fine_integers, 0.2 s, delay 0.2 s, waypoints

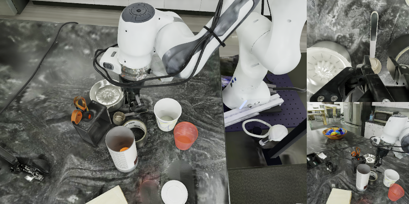R 475 157 81, 14 4 -99, -37 93 -2, 32. Camera 426 573 722, -4 -55 -83, -100 7 0
47507,15668,8142,-5709,29447,162,3239

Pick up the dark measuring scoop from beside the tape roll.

47535,15550,7625,-5351,29390,477,3240
